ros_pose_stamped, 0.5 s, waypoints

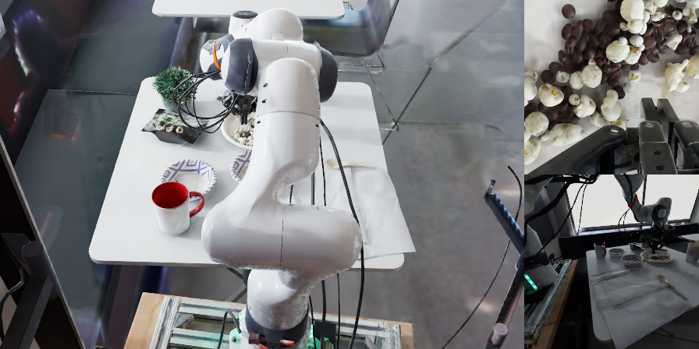R 713 173 26, -1 2 -100, -43 90 2, 7. Camera -565 -30 1063, 71 8 -70, 13 -99 1
pose: {position: {x: 0.7129, y: 0.1733, z: 0.0264}, orientation: {x: 0.221, y: -0.975, z: -0.012, w: 0.005}}
gripper: {position: 0.0068}

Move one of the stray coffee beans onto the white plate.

pose: {position: {x: 0.7177, y: 0.1736, z: 0.0212}, orientation: {x: 0.226, y: -0.974, z: 0.000, w: 0.000}}
gripper: {position: 0.0000}
